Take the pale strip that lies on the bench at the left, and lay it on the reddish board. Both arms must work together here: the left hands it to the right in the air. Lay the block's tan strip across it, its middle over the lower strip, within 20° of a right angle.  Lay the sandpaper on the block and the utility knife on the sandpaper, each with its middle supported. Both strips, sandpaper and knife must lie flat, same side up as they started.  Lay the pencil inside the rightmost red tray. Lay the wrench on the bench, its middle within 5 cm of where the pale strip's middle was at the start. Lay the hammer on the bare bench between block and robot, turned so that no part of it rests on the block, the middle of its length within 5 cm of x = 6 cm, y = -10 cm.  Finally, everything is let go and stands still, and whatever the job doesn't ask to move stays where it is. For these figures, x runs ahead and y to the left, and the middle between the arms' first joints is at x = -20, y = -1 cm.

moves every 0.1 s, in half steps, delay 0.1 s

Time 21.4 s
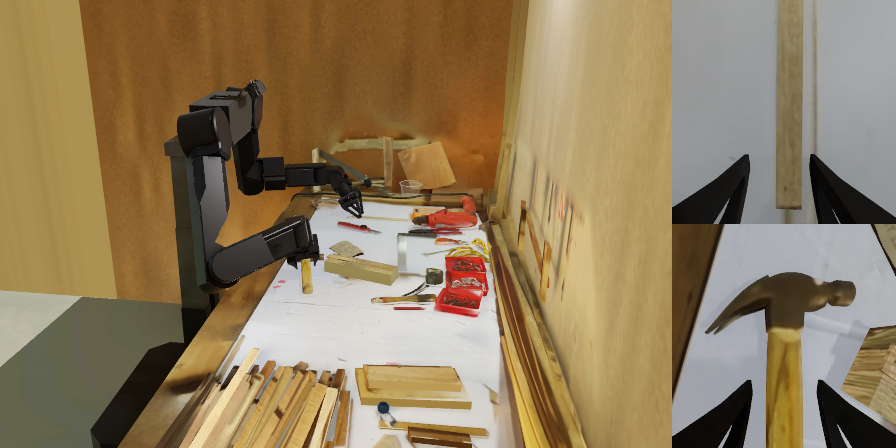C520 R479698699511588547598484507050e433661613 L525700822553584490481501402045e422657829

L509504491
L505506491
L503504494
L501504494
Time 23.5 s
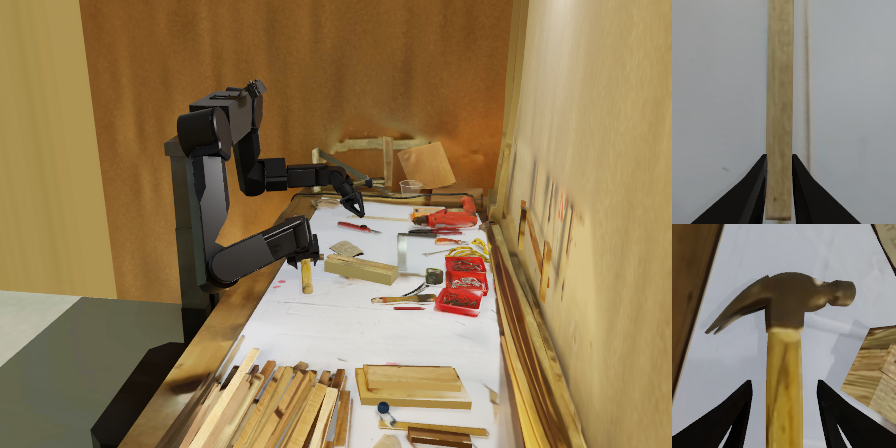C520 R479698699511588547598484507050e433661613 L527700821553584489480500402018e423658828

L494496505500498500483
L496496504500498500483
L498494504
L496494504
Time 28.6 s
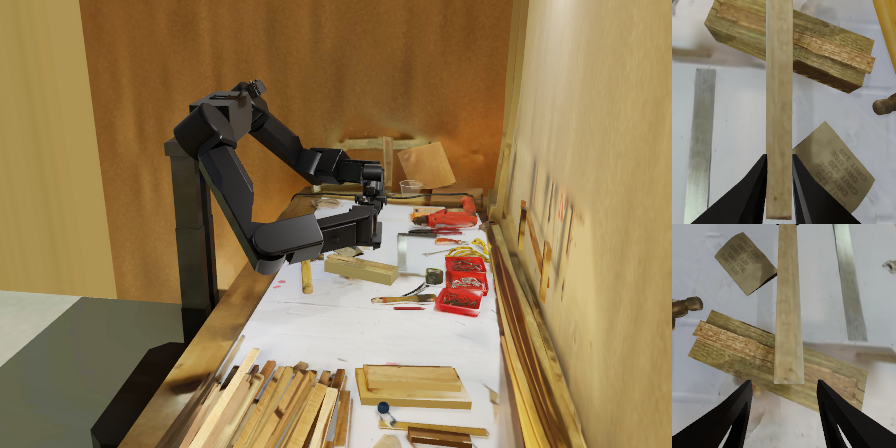C520 R523678687506577564599501490050e462643610 L528679729493584446400498509018e485643813

R515498513 L506488479
R514498517 L506490475
R514500517 L506488477
R514500515 L506488477e519484492
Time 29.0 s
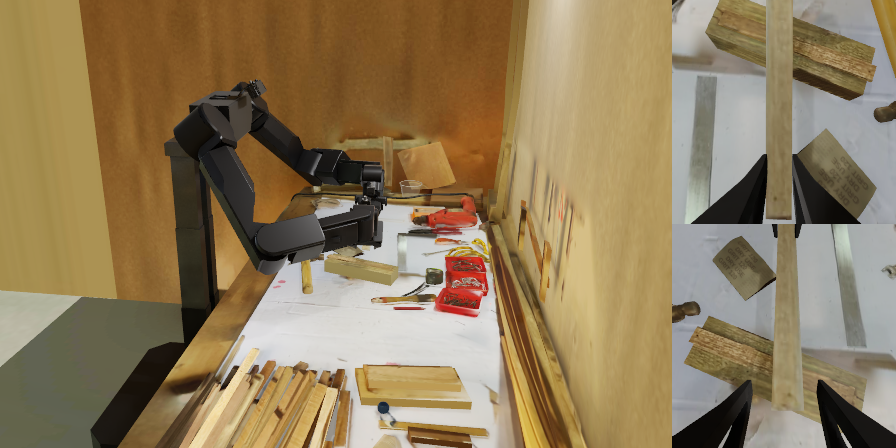C520 R524678690506576564599500490050e463644612 L528679725493583445400497509018e486643811

R511500513 L506488481e519482494
R511500509 L509486491503502494490
R509500505 L512486497
R508500501 L510486497
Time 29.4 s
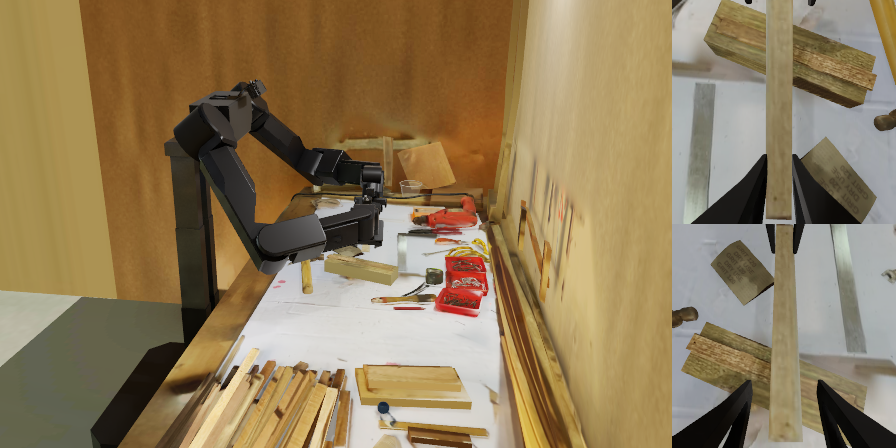C520 R524678691507576565599500490050e464644613 L527679724493583445400498509018e487642811

R508500501 L510488497501502494490
R508500501 L510486497501502494490
R508500501 L508488497
R508498501 L504494500
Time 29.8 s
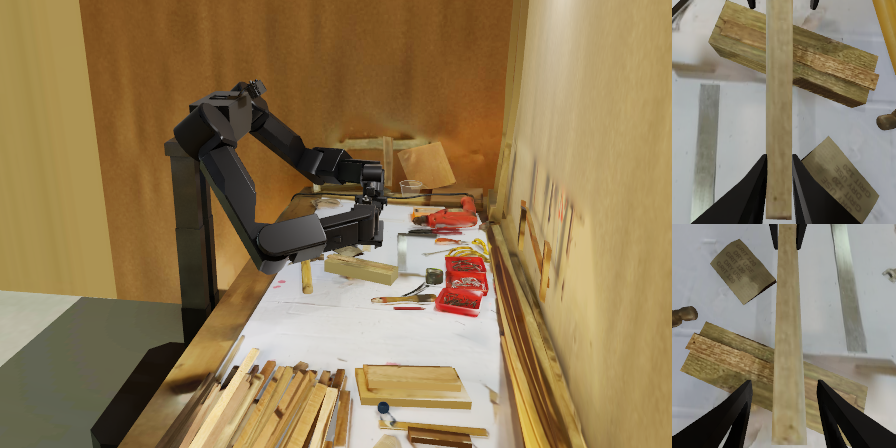C520 R525679691506576564599500490050e464644613 L529677724495584446400500510018e488641811

R506496501
hold
hold
hold
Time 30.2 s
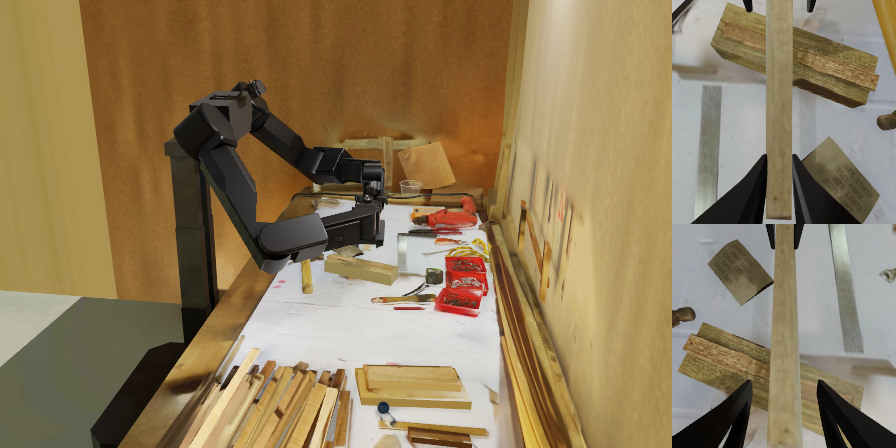C520 R525678691507577564599500490050e465643613 L529677724495584446400500510018e488641810

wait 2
R500500500500500500460
R500500500500500500460
R500500500500500500463
R500500500500500500478
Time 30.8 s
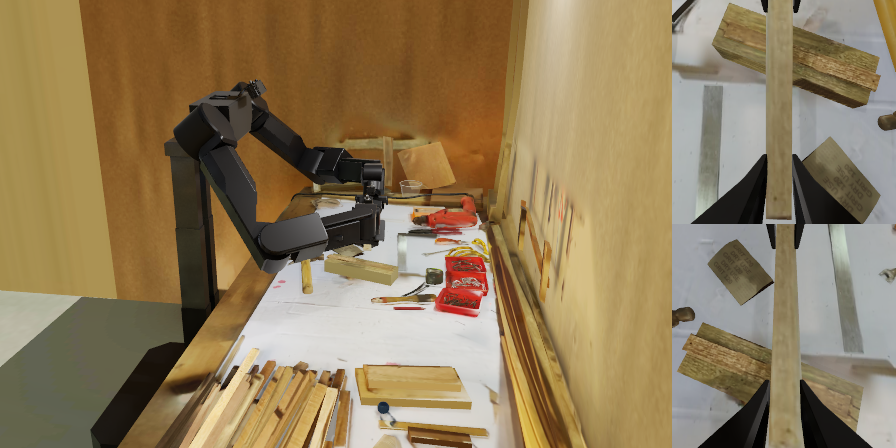C520 R525678691507577564599500490022e465643613 L529677724495584446400500510018e488641810

R500500500500500500478
R500500500500500500478
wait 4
L500500500500500500529
L500500500500500500529
L500500500500500500525
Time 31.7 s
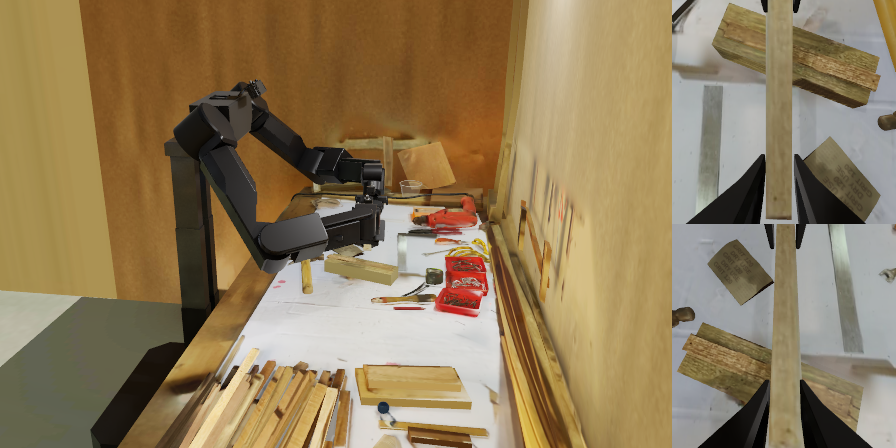C520 R525678691507577564599500490022e465643613 L529677724495584446400500510041e488641810

L500500500500500500506
hold
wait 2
R498500480 L497488526
R496500460 L495476553
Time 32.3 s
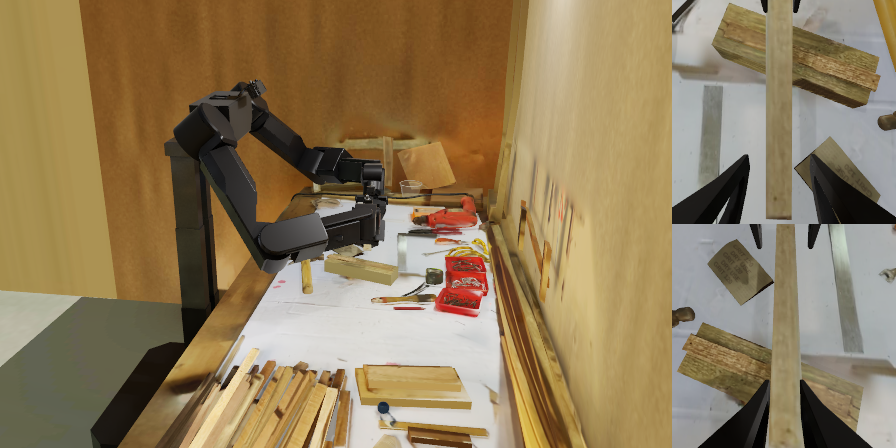C520 R525678691507577564599500490022e464643612 L528677724494584446401500511046e487640813

R497502432 L492476575502494500500
R497504410 L490486583504486500500
R500502403498514500490 L478494577504480502500
R501498409502520500490 L465506574504478504500
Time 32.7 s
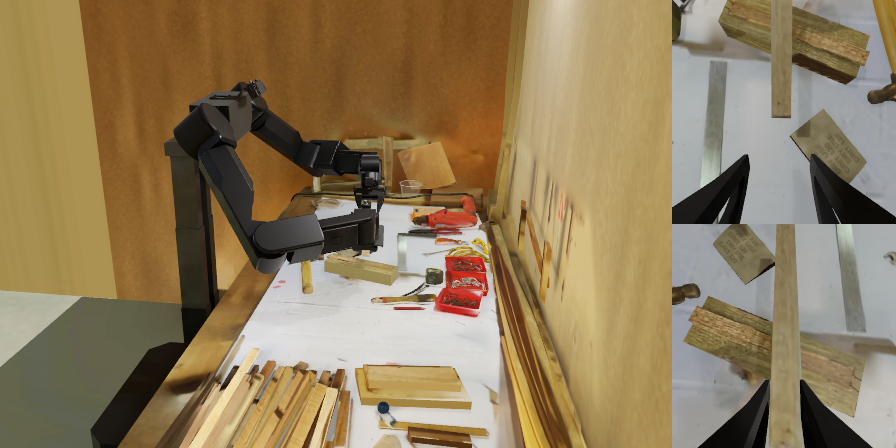C520 R525679679507577563599500489022e461640607 L528673738500585448400502503046e482636822

R495498412502522500490 L459512575504476504500
R485510415500522504490 L463508574504476502500e434480565
R483508417498522502490 L465506570506478501500e440474560
R488502419500522500490 L465512570508482501500
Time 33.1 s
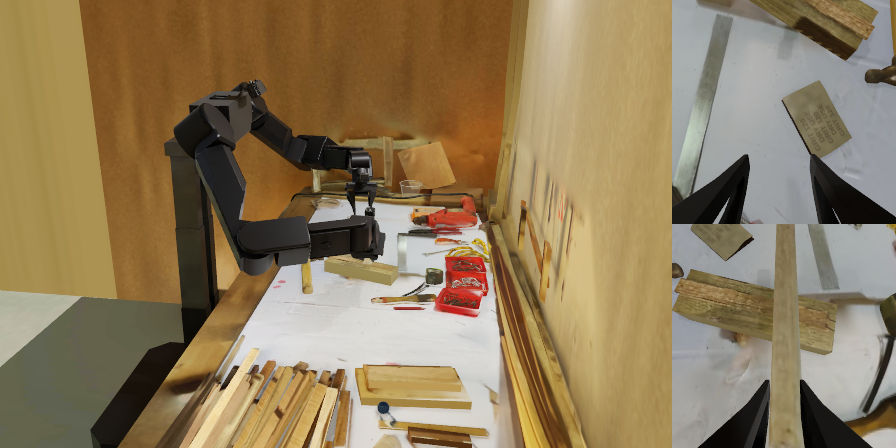C520 R525679662518577562596500472022e451637599 L522674753508588452401501484046e470633834

R486502419500524500490 L469512547504488502500
R487504417498526500490 L475510535502492504500
R485502417498524500490 L488504519
R488502419498526500490 L493504511
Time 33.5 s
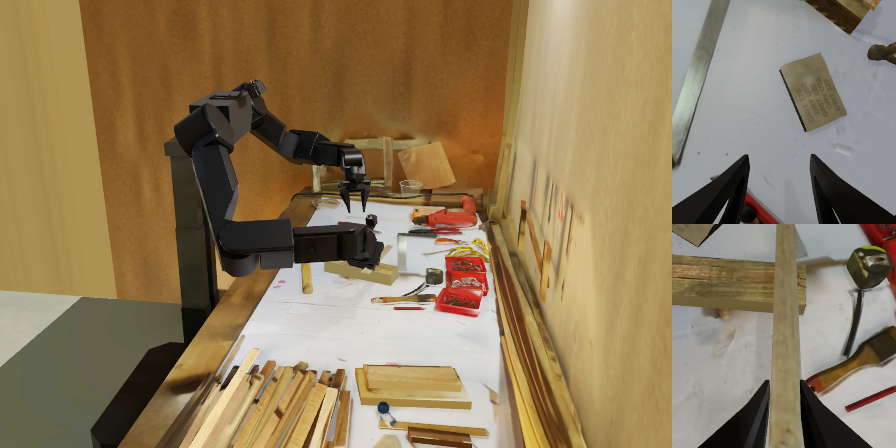C520 R525679647528577558590500456022e442635594 L519675758510588454402501480046e465631839

R488502419500528500490 L493504507
R486504419500526500490 L492506505
R486504419498528500490 L492506505
R489502415498530500490 L492506505
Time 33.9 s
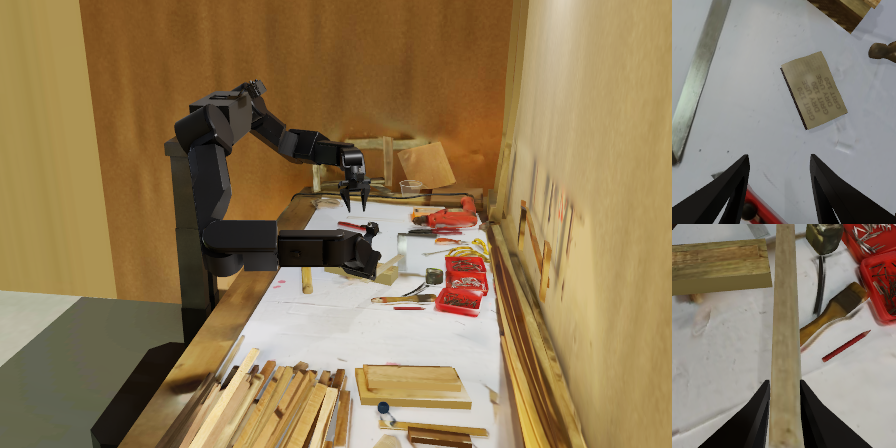C520 R525679632540576551579500439022e435632590 L519675759510588454402500480046e465630839

R485504415498528502490 L494504505
R487502415498528502490 L498500504
R489502415500530502490
R487506411500532502490
